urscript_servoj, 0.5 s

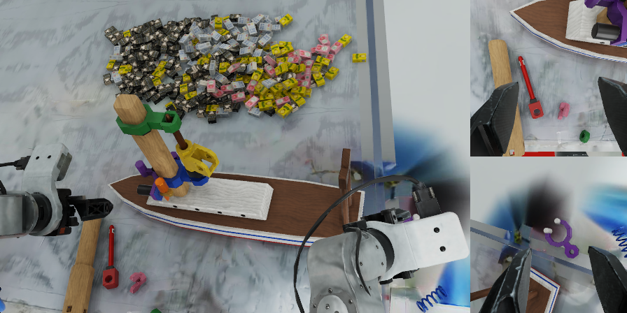R joints -2 -17 9 -15 73 -9 -69, 270 -261 130, 53 -47 -71, -85 -28 -45, 43. L joints -21 56 -12 -13 -102 59 49, 286 193 143, 49 -9 -87, 0 -99 10, 60. Camera 0 -198 717, 53 25 -81, 14 -97 -21
servoj([-0.0317, -0.3031, 0.1505, -0.2640, 1.2751, -0.1559, -1.2072]) # right
rq_move(121) # right
servoj([-0.3706, 0.9843, -0.2151, -0.2245, -1.7836, 1.0247, 0.8505]) # left
rq_move(67) # left

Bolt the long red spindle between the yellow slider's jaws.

servoj([-0.0111, -0.2632, 0.0271, -0.1852, 1.4647, -0.1327, -1.4291]) # right
servoj([-0.3762, 0.8220, -0.2509, 0.0035, -1.7265, 1.0355, 0.9534]) # left
rq_move(64) # left
